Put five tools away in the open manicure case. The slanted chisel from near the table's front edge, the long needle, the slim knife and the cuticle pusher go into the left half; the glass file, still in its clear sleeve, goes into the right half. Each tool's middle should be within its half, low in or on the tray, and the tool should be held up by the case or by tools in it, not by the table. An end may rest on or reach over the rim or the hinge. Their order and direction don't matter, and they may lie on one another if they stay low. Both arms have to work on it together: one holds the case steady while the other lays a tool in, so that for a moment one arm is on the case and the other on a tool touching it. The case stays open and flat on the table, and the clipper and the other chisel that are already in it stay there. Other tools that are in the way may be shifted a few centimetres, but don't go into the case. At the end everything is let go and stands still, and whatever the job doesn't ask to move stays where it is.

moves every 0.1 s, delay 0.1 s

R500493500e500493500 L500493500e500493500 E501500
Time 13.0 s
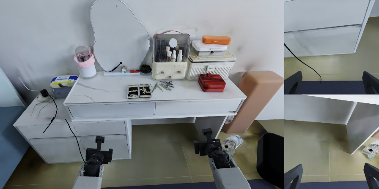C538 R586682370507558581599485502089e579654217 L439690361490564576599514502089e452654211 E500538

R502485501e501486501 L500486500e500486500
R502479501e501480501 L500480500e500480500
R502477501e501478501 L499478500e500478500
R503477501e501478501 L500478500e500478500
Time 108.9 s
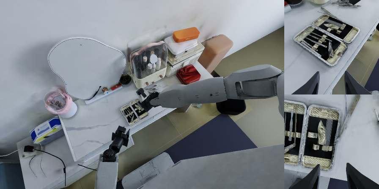C562 R505714346476594525573500568039e610608319 L475720308533550580592500462039e471644168 E472562

R501497500 L501490502
R501499501 L501492503
R501499502 L501493503
R500499502 L501493503
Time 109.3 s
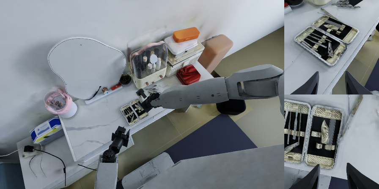C562 R505714345475594525572501569039e611607319 L476719308533550580592500462039e471643168 E472562

R501499502 L501493503
R500498501 L500495502
L499497501
L499497501
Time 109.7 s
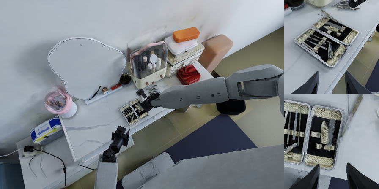C562 R505714346475594525572501569039e611607319 L476718309533549581593500462039e471643168 E472562

L500498500
hold
hold
hold
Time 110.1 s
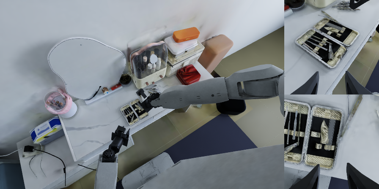C562 R505714346475594525572501569039e611607319 L475717309533549581593500462039e471643168 E472562

hold
hold
hold
hold
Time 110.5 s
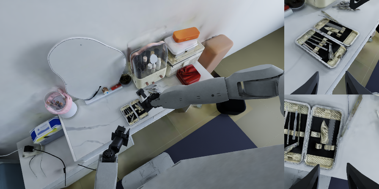C562 R505714346475594525572501569039e611607319 L475717309533549581593500462039e471643168 E472562

hold
hold
hold
hold
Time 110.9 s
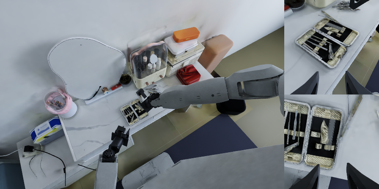C562 R505714346475594525572501569039e611607319 L475717309533549581593500462039e471643168 E472562

hold
hold
hold
hold
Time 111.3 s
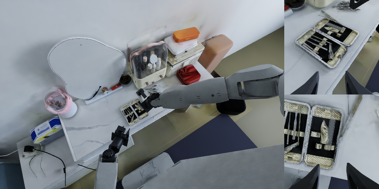C562 R505714346475594525572501569039e611607319 L475717309533549581593500462039e471643168 E472562

done
